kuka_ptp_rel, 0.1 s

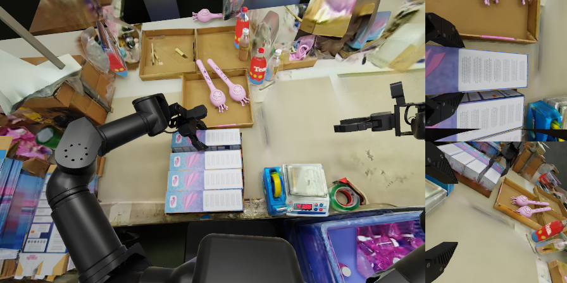R joints -69 -65 62 -60 -51 56 79, 514 -394 185, 16 76 -63, 50 -61 -61, 107. L joints 72 142 48 -84 64 18 -46, 490 128 85, -6 -43 -90, -99 -6 9, 82. Camera 162 18 909, 36 9 -93, 4 -100 -8

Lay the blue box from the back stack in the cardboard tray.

R: GRIP(107.8)
L: PTP_REL {A1 0.16, A2 -0.19, A3 -0.02, A4 0.07, A5 -0.02, A6 -0.42, A7 -0.04}
L: GRIP(94.5)
